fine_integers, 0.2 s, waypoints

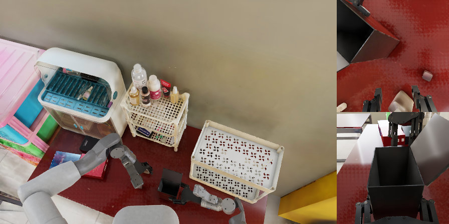R 282 -58 105, 31 93 -18, 95 -32 -1, 63. L 355 73 127, -24 -41 -88, -43 86 -28, 49. Camera 34 -49 1290, 50 1 -87, -1 -100 -2
28227,-5761,10494,-15946,-11417,-13271,6281,35481,7253,12660,5636,-27129,5134,4918

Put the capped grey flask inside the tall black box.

28259,-5824,10531,-15864,-11429,-13313,2156,33503,9275,9660,3023,-29345,2829,4486
